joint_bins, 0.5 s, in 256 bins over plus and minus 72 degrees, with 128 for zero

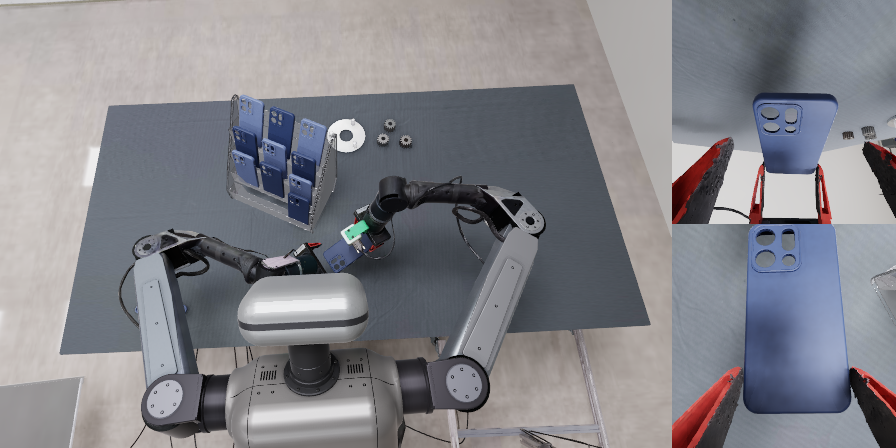R joints 39 141 -58 5 -77 -35, 358 -139 173, -12 24 -96, 89 46 0, 71. L joints -23 157 -36 51 78 121, 304 -31 174, 31 -56 -77, 88 48 1, 92. Camera 79 -44 1141, 32 -2 -95, -8 -100 -1

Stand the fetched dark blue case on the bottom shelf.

128 128 128 128 128 128 151 136 133 118 134 126 134 238
